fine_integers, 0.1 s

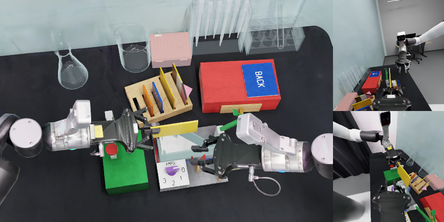R 379 -42 248, 18 90 -38, 98 -21 -2, 21. L 440 46 254, 12 -97 -20, -99 -10 -13, 4. Camera 96 35 1084, 42 -2 -91, -4 -100 0
37909,-4186,24839,-16814,-13370,-10976,2096,44049,4583,25368,13867,-13947,12749,394

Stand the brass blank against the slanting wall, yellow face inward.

40410,-2853,26065,-17708,-16654,-11032,2192,44879,4501,24064,13400,-15646,13586,0
